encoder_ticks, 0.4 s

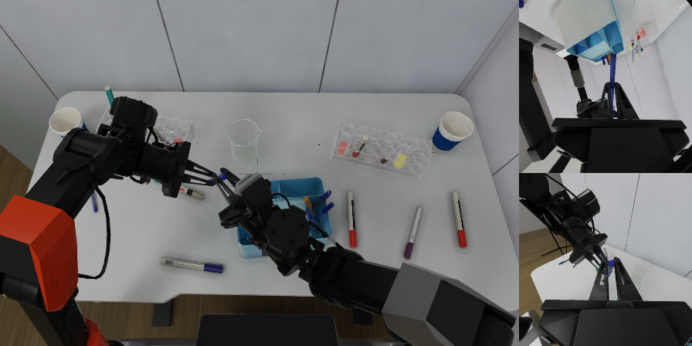R joints 59 106 -59 -43 -20 3, 289 68 276, 76 65 -2, 65 -76 0, 9. L joints -17 112 -100 56 -51 -96, 312 96 222, 1 -80 -60, 93 -22 31, 7. Camera 5 -5 853, 45 1 -89, 1 -100 -1
2720,3256,1373,1555,1824,2085,9,1853,3317,915,2683,1463,954,7

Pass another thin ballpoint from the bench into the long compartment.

2716,3255,1375,1553,1835,2084,0,1853,3314,923,2673,1460,954,27
